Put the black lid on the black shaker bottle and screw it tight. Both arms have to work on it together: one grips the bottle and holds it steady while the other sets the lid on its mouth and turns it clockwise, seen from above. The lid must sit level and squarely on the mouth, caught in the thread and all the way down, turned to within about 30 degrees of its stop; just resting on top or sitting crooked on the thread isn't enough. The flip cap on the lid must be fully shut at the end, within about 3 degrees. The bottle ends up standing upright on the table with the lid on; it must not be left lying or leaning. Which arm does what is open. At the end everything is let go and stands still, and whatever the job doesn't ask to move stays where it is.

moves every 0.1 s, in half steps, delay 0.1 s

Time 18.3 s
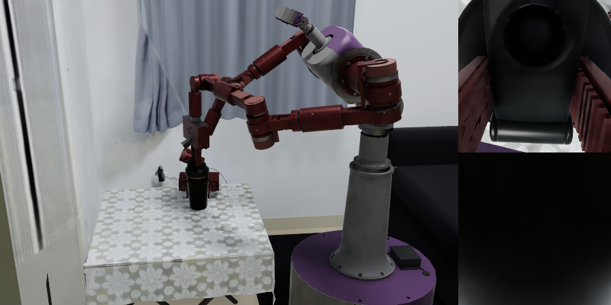C520 R470713712501506400400499499075e501623791 L469680714500600499459501591032e521609640

hold
L500504500e493484493
L500506500e493482491
L498504500
L500504500
L500504500
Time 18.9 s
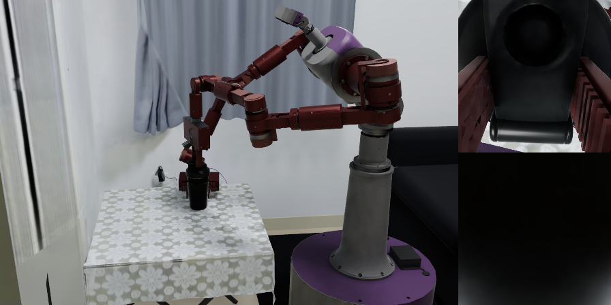C520 R470713712501506400400499499075e501623791 L470681715501600500460501592032e520607640

L500504500
L500506500e496488496
L500506500e494484495
L498504502
L498504500
L498504500
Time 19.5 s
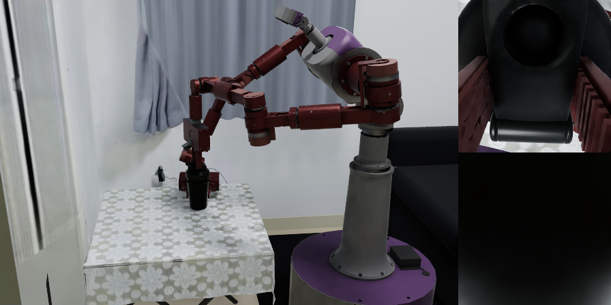C520 R470713712501506400400499499075e501623791 L470683714501600499459501591032e520605639

hold
L500504500
L500504500e496488496
L500506502e496486496
L500504502
L500504500
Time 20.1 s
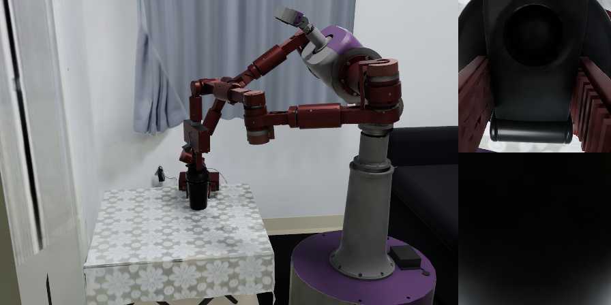C520 R470713712501506400400499499075e501623791 L470684714500600499460501591032e519604639

L500504500
L500504502
L498506502
L498506500
L500504500e496488496
L500504500e496486498
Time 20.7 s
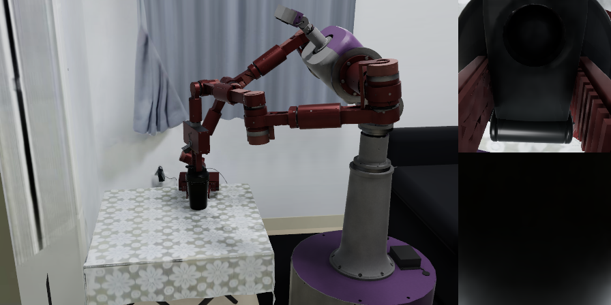C520 R470713712501506400400499499075e501623791 L470686714501600499459501591032e519604639

hold
L498502500
L500504502
L500506502
L500506500
